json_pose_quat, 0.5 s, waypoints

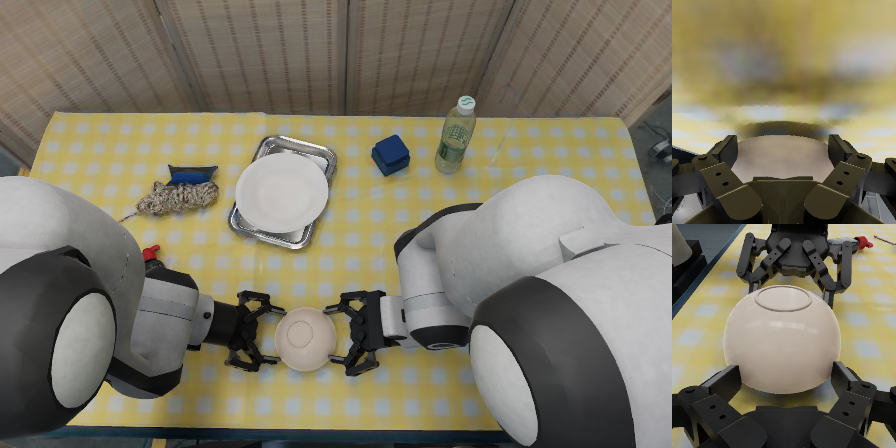R 268 -14 38, -2 83 -56, 100 3 1, 80. L 270 85 23, -10 -78 -62, 99 -11 -2, 80. Camera 126 -22 898, 40 -1 -92, -3 -100 0
{"right": {"position": [0.268, -0.014, 0.038], "rotation": [0.335, -0.613, -0.635, -0.330], "gripper": 0.080}, "left": {"position": [0.270, 0.085, 0.023], "rotation": [0.286, 0.667, 0.602, -0.332], "gripper": 0.080}}

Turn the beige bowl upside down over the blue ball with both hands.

{"right": {"position": [0.261, -0.005, 0.017], "rotation": [0.339, -0.609, -0.645, -0.315]}, "left": {"position": [0.263, 0.075, 0.011], "rotation": [0.286, 0.681, 0.587, -0.331]}}
